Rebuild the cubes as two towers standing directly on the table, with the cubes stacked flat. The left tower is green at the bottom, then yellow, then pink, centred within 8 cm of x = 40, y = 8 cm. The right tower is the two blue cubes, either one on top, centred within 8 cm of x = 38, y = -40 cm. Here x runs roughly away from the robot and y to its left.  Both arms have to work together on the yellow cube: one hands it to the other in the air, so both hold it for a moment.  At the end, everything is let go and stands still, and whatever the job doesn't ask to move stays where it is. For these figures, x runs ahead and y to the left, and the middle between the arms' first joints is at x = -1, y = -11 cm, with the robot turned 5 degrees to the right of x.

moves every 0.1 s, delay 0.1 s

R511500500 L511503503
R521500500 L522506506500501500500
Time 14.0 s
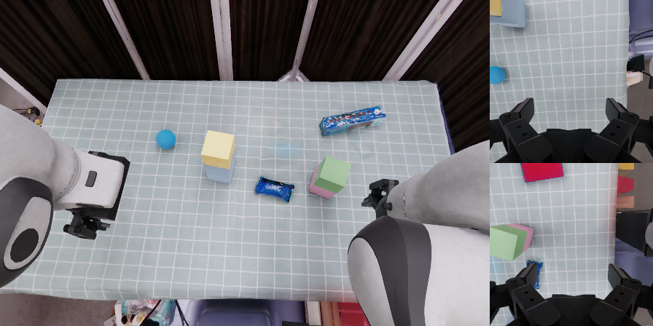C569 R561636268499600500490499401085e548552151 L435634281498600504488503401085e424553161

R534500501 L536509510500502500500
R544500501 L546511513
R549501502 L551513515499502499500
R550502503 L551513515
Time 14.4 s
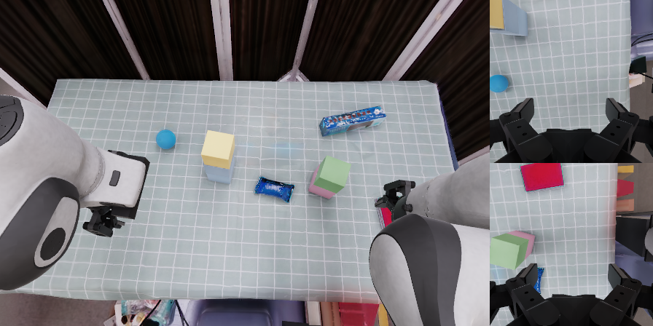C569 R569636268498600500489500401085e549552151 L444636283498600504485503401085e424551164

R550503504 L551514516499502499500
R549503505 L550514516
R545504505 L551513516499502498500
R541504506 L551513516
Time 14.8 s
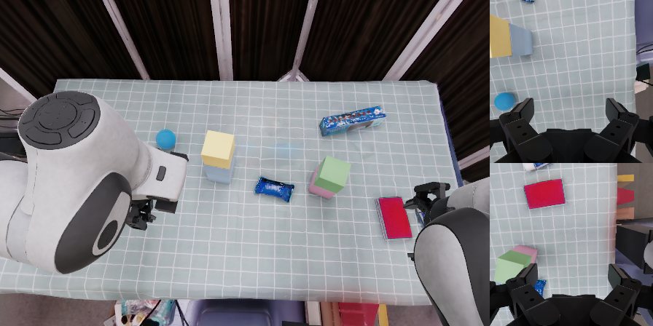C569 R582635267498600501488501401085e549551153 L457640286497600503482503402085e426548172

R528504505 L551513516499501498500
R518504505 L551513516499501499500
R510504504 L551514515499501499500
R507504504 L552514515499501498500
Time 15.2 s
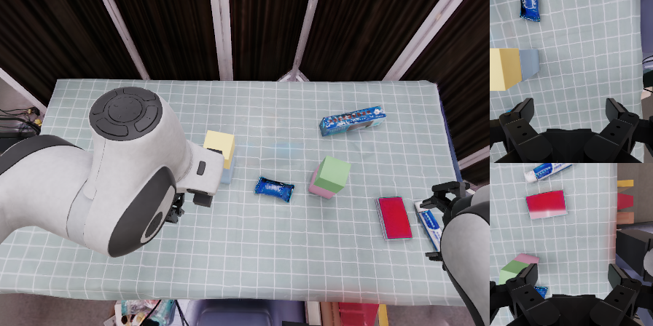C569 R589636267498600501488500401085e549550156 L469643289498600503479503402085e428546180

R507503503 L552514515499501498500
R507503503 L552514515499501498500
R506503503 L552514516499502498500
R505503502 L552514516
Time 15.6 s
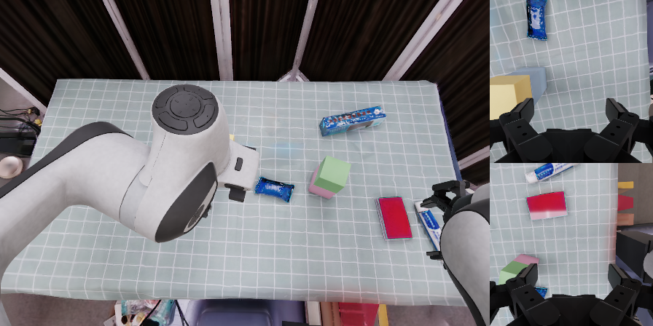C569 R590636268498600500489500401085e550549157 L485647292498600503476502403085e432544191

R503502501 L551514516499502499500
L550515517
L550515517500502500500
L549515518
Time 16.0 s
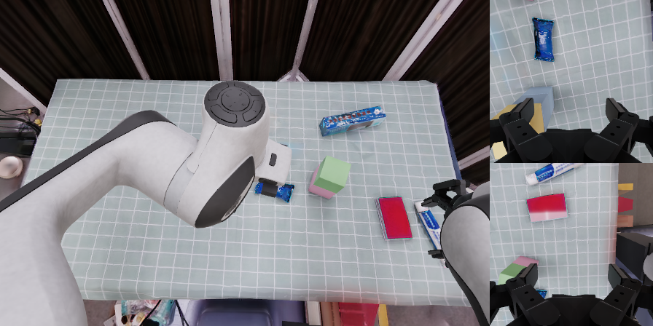C569 R591637268499600499490499401085e550548158 L499650295500600502474501404085e436544202

L549515518500502501500
L549515518500502501500
L550515519500502500500
L550515519500502500500
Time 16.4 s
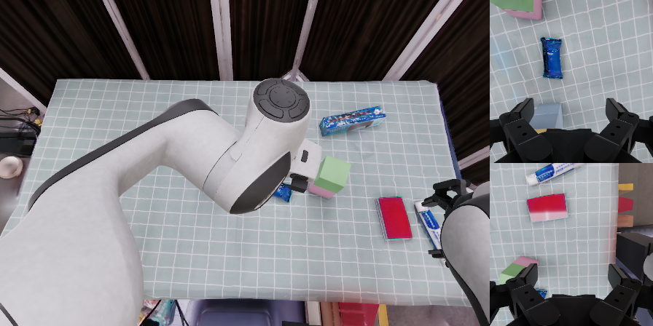C569 R591637268499600499490499401085e550548158 L513653298500600501471501404085e441546213

L550515519500502500500
L550516519500502500500
L550516518500502501500
L550515518500502501500
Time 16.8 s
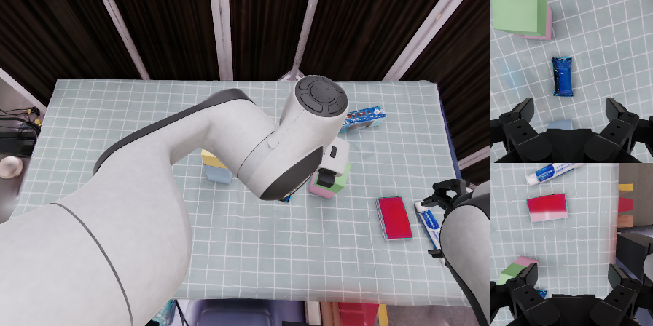C569 R591637268499600499490499401085e550548158 L525656301500600501469501405085e445550222

L550515517499502501500
L549515516
L548514516499502502500
L546514516
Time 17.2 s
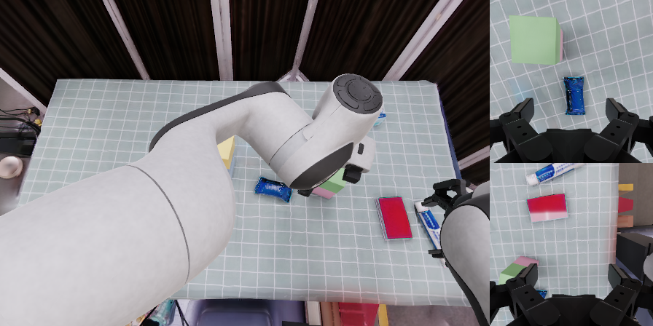C569 R591637268499600499490499401085e550548158 L541661305501600501465501406085e453557233

L535511513
L530510513499501502500
L526509512
L523507512
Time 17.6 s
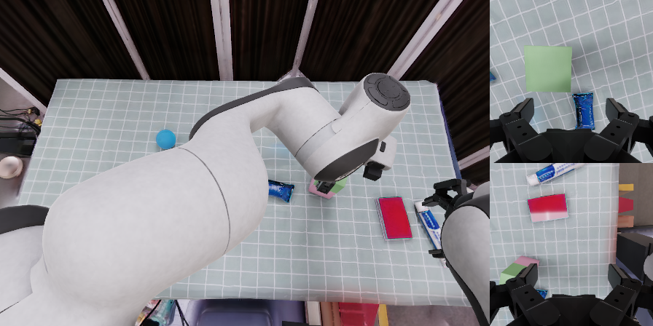C569 R591636268499600500490500401085e550549158 L552664308501600500463501407085e459563240

L521507511
L514506508
L511505507501500503500
L509505507
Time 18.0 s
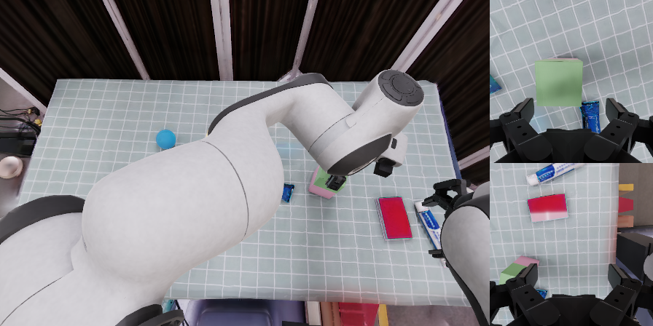C569 R591636268499600500490500401085e550549158 L558665309502600499462500407085e463567243

L508504506
L509504506
L508504506
L508505506501500502500
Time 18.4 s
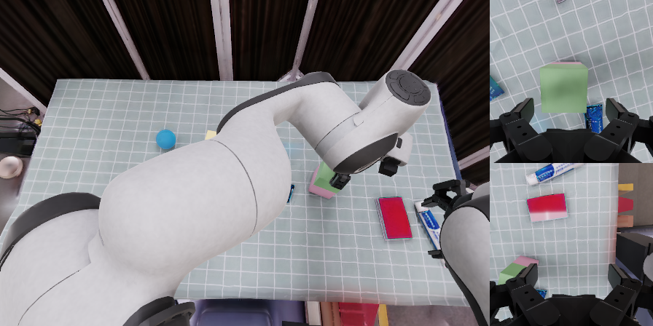C569 R591637268499600500490499401085e550549158 L561666310502600499462500408085e465570244

L506504505
L503504504
L501503504
L499502503
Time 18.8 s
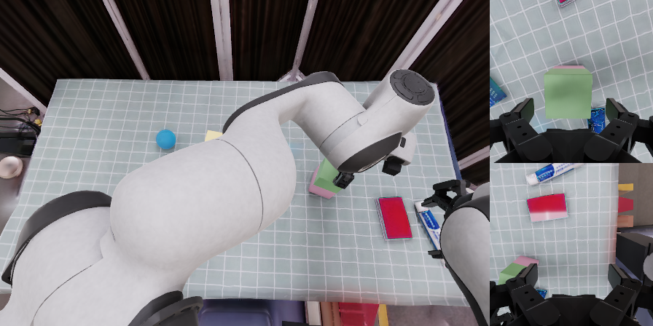C569 R591637268499600500490500401085e550549158 L563666311502600499461500408085e466572245

L499501503501499503500
L498501502501499503500
L499501502
hold
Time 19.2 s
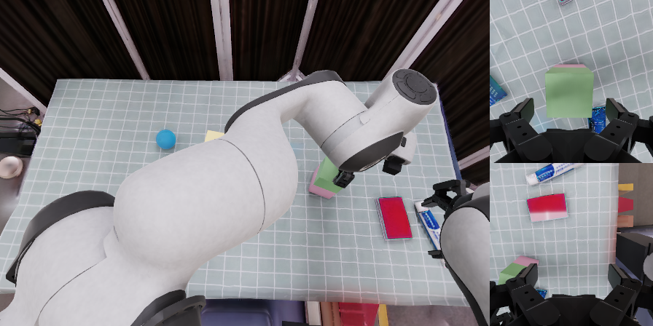C569 R591637268499600500490500401085e550549158 L563666311501600500462500408085e467572245

hold
hold
hold
hold
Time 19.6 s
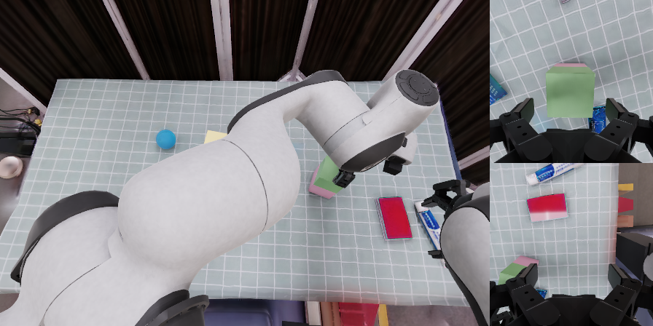C569 R591637268499600500490500401085e550549158 L563667312499600500462500407085e468573246

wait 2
L501515501
L502530502500501500500
L503536503
L504544503
L505547503
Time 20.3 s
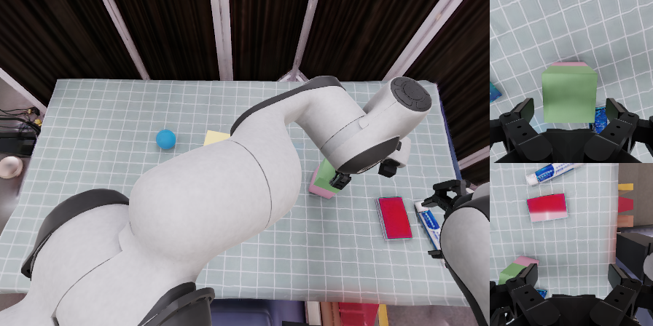C569 R591637268499600500490500401085e550549158 L562672312498600500462499408085e469575247

L504535503
L503521501
L502508501
L502498501502501498460
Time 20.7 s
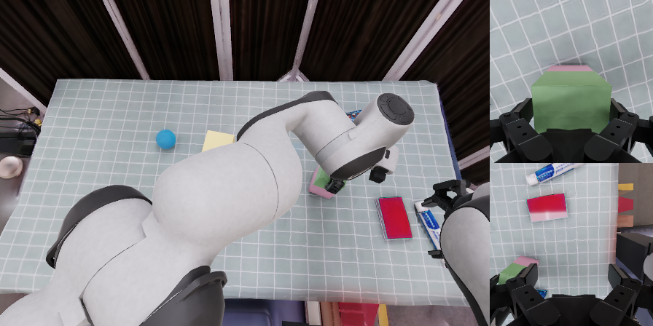C569 R591637268499600500490500401085e550549158 L563684312497600499462498408085e471580250

L501495500502501498460
L500495500502500498460
L500495500501500498460
L494484498501500498460
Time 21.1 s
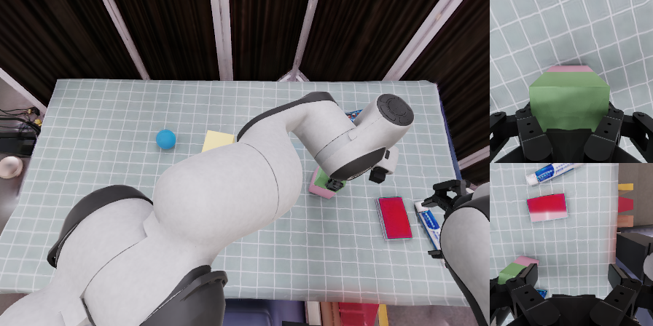C569 R591637268499600500490500401085e550549158 L563684312498600499461498408060e471580250

L488473496501500498460
R497500502 L474472491501499498460
R494501503 L459474486501498498460
R492501504500500501500 L449480480
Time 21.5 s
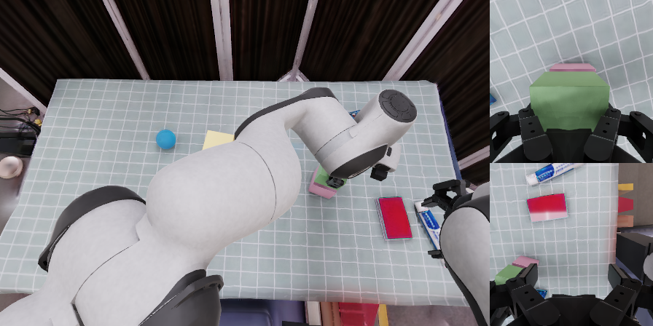C569 R590637268499600500490500401085e550549158 L562680313498600501462500408058e469577248

R481503510500500504500 L445486475499497498490
R470505516501501506500 L443490471499496497490
R461507521501501508500 L445491469499496497490
R457509525501501508500 L445491468499496496490
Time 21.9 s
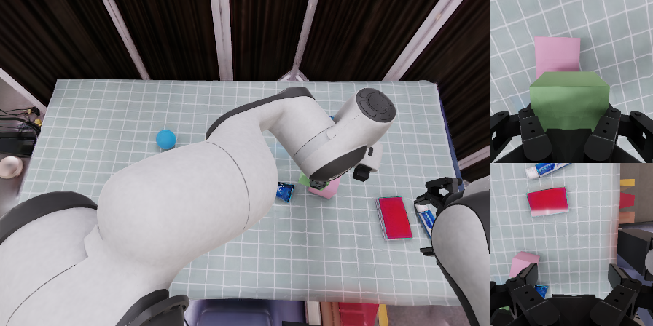C569 R586637270497600500489500401085e550548158 L548677311496600501465500406058e462568244

R456510528501501509500 L446489467499496496490
R458510530502501509500 L447488467500496496490
R458509531502501509500 L447487467500497496490
R459508532502501508500 L447487466500497496490
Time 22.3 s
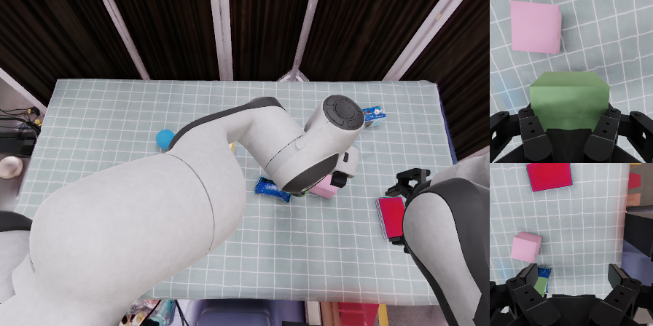C569 R573639275489599501489499401085e551548161 L534675306496600500471499404058e455559237

R459507533502502508500 L449487466501497496490
R459507534502502508500 L448487467501497497490
R458507534502502509500 L448487467501496497490
R459507534501501508500 L449488468501496497490
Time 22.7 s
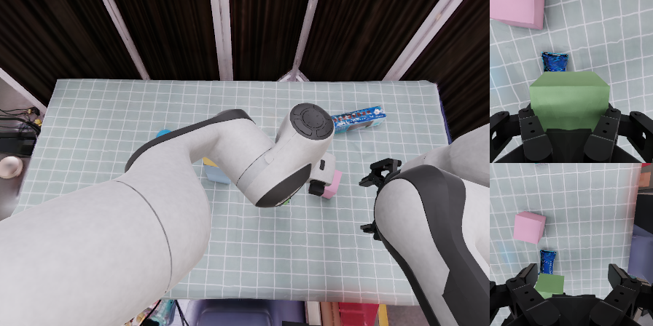C569 R561641281481598502487500401085e553546166 L521673299496600499475498403058e448553228

R459507534501501508500 L449489469502496496490
R458507535501501508500 L447490471502497496490
R458507535502502508500 L447491473503497496490
R458507536502502509500 L445493476503496497490
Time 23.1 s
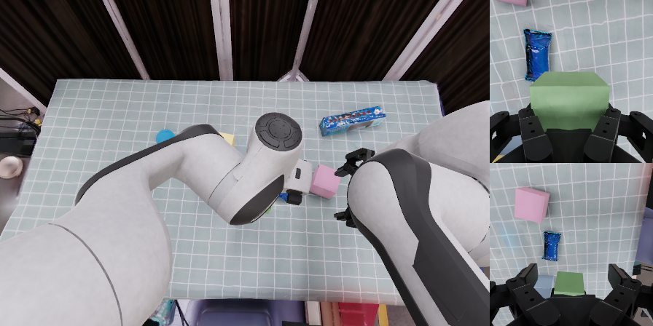C569 R549643288474596503487500401085e554545172 L508670293497600498479497402058e442548217

R457507536502502509500 L444495479503496497490
R458507535502502508500 L445496481503496497490
R458507535502501508500 L445500485503496497490
R457508535501501508500 L445503489503496496490
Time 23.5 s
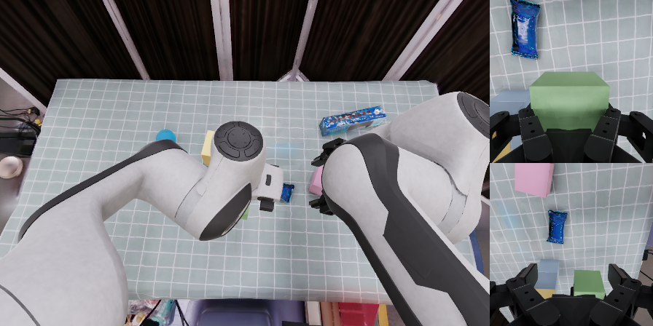C569 R537645294466594505485500401085e554544179 L494670289496600498484497401058e438545208

R457508535501501508500 L446505492503496496490
R457508536502501508500 L447508496503496496490
R457508537502502508500 L449511500503496497490
R457509536502501508500 L452512502503496497490
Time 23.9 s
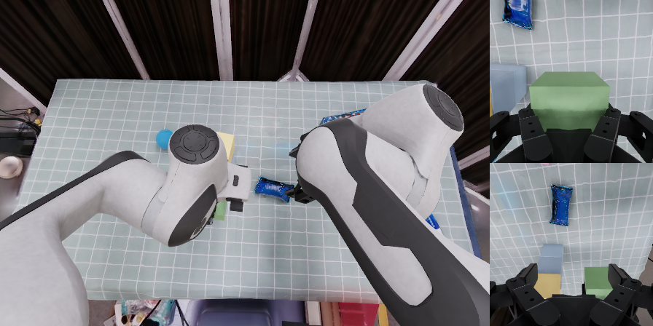C569 R525647301459591506484499401085e553544187 L479671289497600498489497401058e434544203

R457509536502501508500 L453516505503496497490
R456509537503501508500 L454519508503496497490
R457509537503500508500 L456522509503497498490
R458509536503500508500 L460529509503497498490
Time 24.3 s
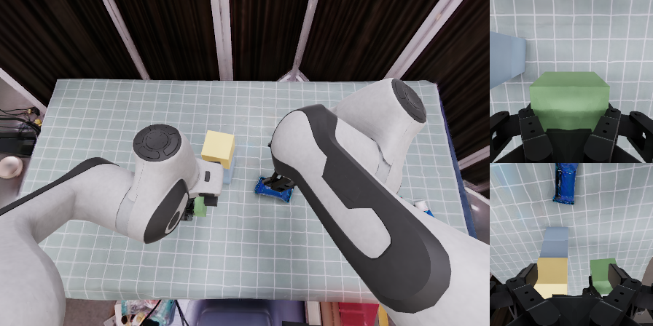C569 R514648307453588507482498402085e551544194 L467675292498600498494498400058e433544203

R459510536503500508500 L464536509502498499490
R461510535504500507500 L468540508502498499490
R472508529504499505500 L477531505
R481506524503499503500 L483530503
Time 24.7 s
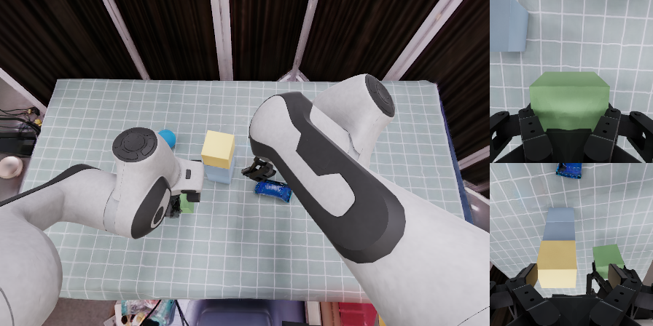C569 R502650313446584509480498402085e549546202 L457683295499600499499499400058e432545210

R488504520503499502500 L488527502
R492502518503499502500 L490525502
R492502516503499502500 L490523501
R492502515503499501500 L490520501
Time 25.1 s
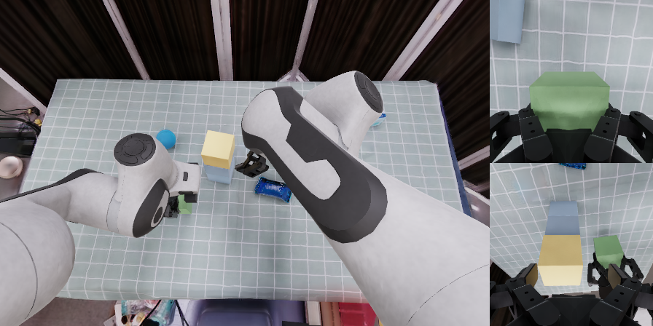C569 R498651316445583509481497402085e547547206 L454691296500600498500498400058e433547218

R492502514503499501500 L490517501
R493502513503499501500 L491512501
R494503513503500501500 L492511501
R495503512503500501500 L493510501
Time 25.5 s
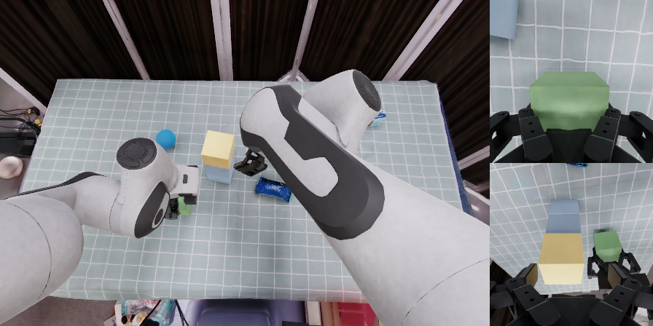C569 R498651317444583509481497402085e547547207 L453696296500600498500498400058e433548223

R495503512503500501500 L494511501
R496503511 L494511501
R497502508 L494508501
R499501505 L494506501
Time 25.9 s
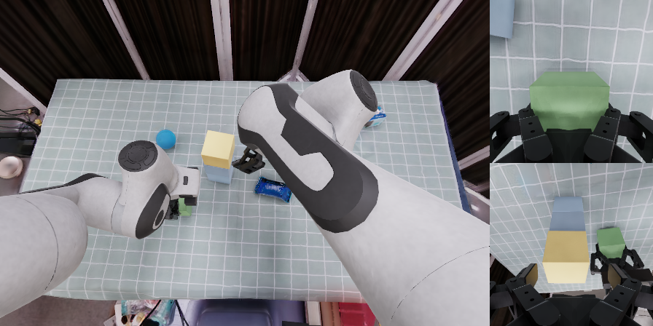C569 R496652319444582510481499402085e547547208 L453699296500600498499498400058e434549225

R501500502 L494503502
R502499500 L494501502
R502498499 L495501502
R501498498 L495501502
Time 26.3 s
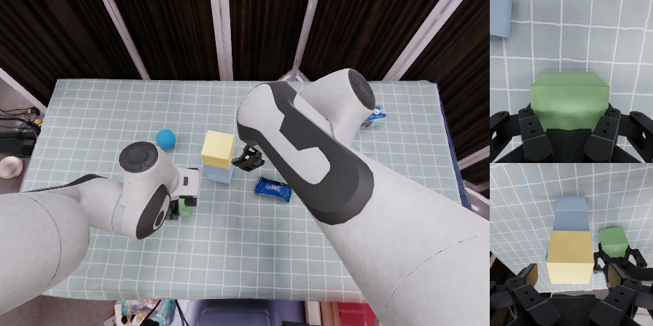C569 R496652321444582511481500402085e546548209 L453699296500600498499498400058e434549226

R500498498 L495501500
R500499498 L496501498
R500499498 L498501497
R500499498 L500500497
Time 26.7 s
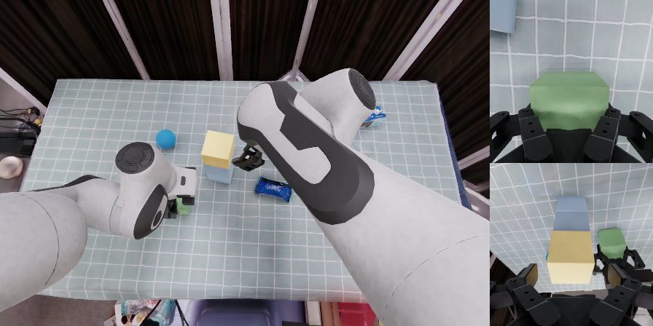C569 R496652321444582511481500402085e546548209 L451700297500600500499500400058e433549226

R500499498 L501500498
R500499498 L502499498
R500499498 L502499499
R501499498
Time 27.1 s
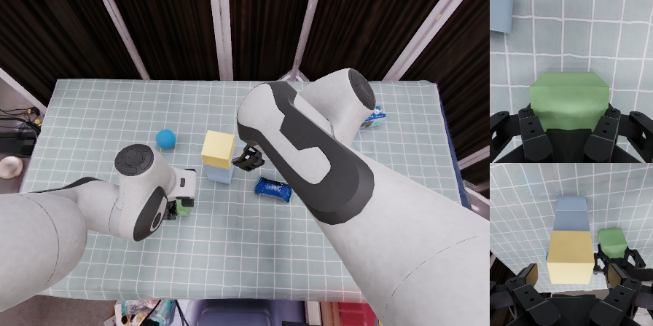C569 R496652321444582511481500402085e546548209 L451700297500600500498500400058e433549226

R501499498
R501499498
R501499498
R501499498
R501500498
R501500498
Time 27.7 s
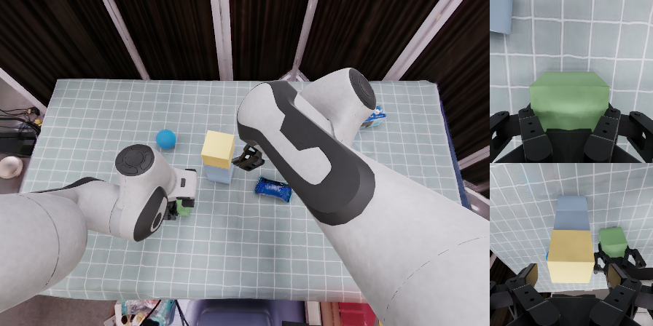C569 R496652321444582511481500402085e547548209 L451700297500600500498500400058e433549226

R501501498
R500501498
R500500498
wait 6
R494507505 L500503499
R489514510 L500505499
R481525512500501500500 L500505499500499500527
R475536514 L500504500500499500527
